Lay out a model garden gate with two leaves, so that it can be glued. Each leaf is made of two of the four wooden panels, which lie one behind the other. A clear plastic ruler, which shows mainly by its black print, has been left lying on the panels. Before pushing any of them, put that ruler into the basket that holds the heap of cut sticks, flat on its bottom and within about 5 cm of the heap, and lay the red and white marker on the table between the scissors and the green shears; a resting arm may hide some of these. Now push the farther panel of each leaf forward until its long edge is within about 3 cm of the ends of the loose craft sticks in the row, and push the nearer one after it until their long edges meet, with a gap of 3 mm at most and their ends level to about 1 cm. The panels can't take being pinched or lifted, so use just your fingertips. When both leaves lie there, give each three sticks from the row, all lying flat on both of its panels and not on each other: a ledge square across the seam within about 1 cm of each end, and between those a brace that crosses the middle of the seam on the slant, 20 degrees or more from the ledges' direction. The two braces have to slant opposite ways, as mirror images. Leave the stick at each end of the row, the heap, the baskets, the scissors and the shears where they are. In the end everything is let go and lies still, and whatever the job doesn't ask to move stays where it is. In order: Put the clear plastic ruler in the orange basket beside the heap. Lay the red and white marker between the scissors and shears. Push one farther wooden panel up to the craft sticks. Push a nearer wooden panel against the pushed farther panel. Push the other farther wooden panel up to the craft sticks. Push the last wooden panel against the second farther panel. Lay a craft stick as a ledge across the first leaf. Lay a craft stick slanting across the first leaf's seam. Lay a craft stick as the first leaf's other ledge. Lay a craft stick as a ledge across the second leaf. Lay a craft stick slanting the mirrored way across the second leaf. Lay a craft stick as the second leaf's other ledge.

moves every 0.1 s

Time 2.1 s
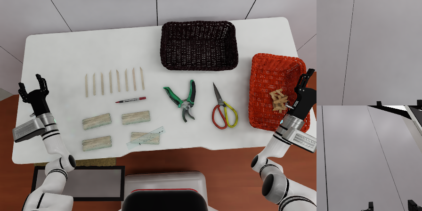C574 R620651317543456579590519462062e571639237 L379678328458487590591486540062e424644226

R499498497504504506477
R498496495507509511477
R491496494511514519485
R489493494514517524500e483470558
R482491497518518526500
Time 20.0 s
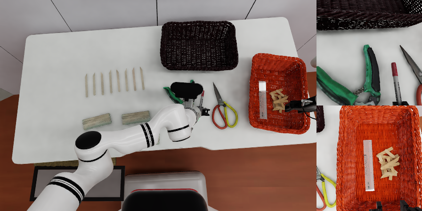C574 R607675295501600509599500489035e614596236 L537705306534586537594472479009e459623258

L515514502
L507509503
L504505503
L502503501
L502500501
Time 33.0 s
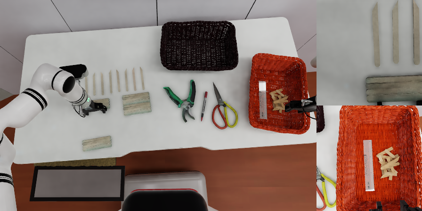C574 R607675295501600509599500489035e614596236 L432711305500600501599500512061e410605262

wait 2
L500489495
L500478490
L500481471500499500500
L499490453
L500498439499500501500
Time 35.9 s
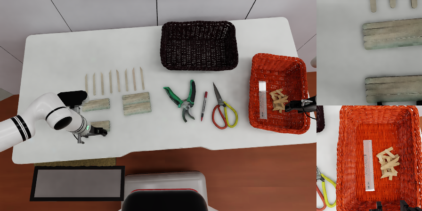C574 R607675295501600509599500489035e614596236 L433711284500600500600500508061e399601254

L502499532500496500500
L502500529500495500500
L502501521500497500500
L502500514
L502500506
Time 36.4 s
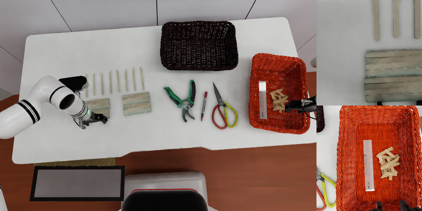C574 R607675295501600509599500489035e614596236 L433711295500600500599500513061e404602258

L501500502
hold
hold
L503489497
L504478494
L519481512505500500460
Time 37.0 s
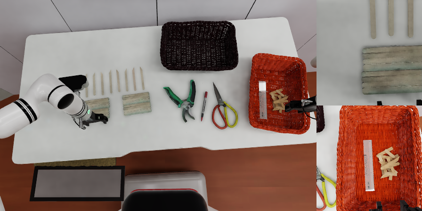C574 R607675295501600509599500489035e614596236 L435707294500600500599500514055e405600259

L532490529509500501460
L547497537511502500471
L550500539511502501490
L551501539511502501500
L553500539512502500500
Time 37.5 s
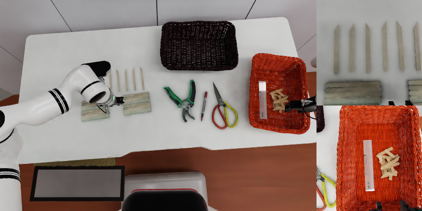C574 R607675295501600509599500489035e614596236 L455705314497598519599500514021e419602267

L549501536511502500500
L546501533510502501500
L534501523507501501500
L526501515504501500500
L511500508
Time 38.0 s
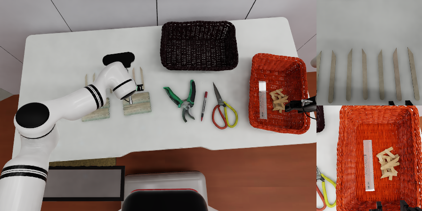C574 R607675295501600509599500489035e614596236 L470705327496595531599500513021e436605270

L506500503
hold
hold
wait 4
L500505509501500500500
L500511519502500500500
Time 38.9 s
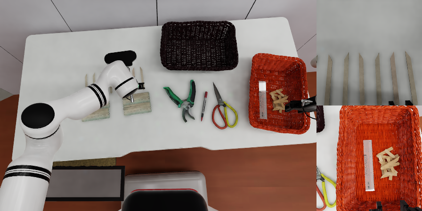C574 R607675295501600509599500489035e614596236 L470706330496594533599500512021e439606270

L500513516
L502513509501500500500
L502510503
L502506500
L501504499
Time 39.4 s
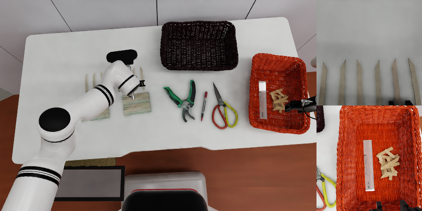C574 R607675295501600509599500489035e614596236 L471711334496594534599500512021e444610269

L500504499
L500503499
L499502499
L499502499
L499502498
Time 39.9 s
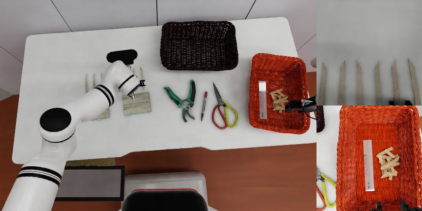C574 R607675295501600509599500489035e614596236 L471711334496594534599500512020e445610269

L499501498
L499501498
L499502498
L499502499
L499501499
L499501498
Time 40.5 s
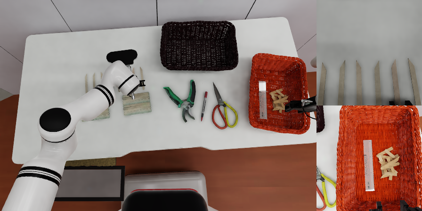C574 R607675295501600509599500489035e614596236 L471711334496594534599500512020e444610269

L499501498
L499501499
hold
L500501499500500500492
L500502499500500500492
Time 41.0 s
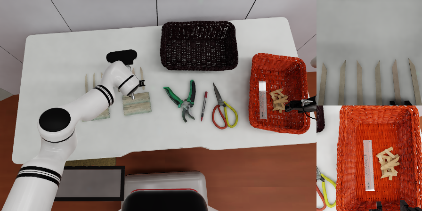C574 R607675295501600509599500489035e614596236 L470711334496594534599500512016e444610269

L500501499500500500490
L501501499500500500494
hold
hold
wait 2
L501492500
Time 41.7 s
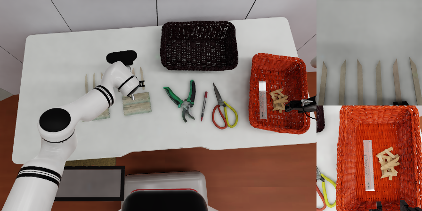C574 R607675295501600509599500489035e614596236 L471711334496594534599500512008e444610269

L501484500
L499482502
L497483504
L498490504
L498495504
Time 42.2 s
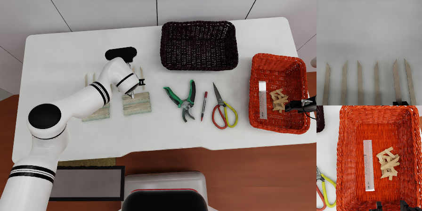C574 R607675295501600509599500489035e614596236 L471706333496594534599500512008e441606270

L499498502
L499498502
L499498502
L499498502
L499498501
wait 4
L506496489
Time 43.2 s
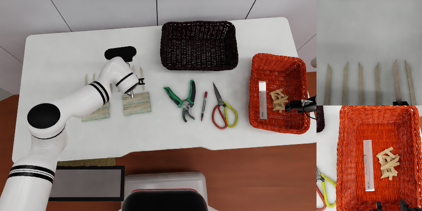C574 R607675295501600509599500489035e614596236 L471705333496594534599500513008e441606270

L512493479
L521495463
L524498454500500500500
L527503451
L524507455
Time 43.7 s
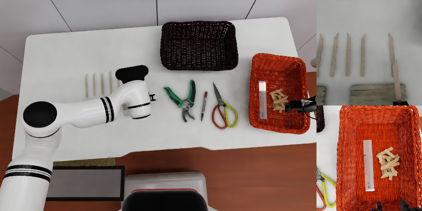C574 R607675295501600509599500489035e614596236 L482704315496594535599499515008e440605271

L517512469
L511515482
L504513493
L502510496
L501505499
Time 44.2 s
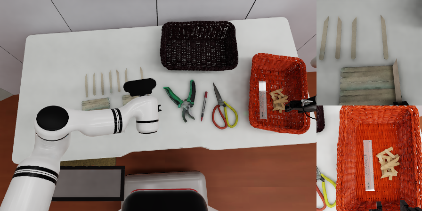C574 R607675295501600509599500489035e614596236 L486709308496594534599500513008e443608270

L500503499
L501502499
L500501499
L500501499
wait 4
L500500499499500500506
L501500499499500500506
hold
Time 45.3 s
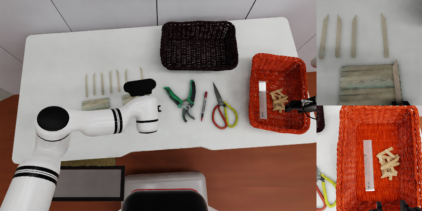C574 R607675295501600509599500489035e614596236 L486710308496594533599500513012e443608269

hold
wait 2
L497489503500500500507
L494479506500500500507
L475484522499500501505
L460494535498501501500
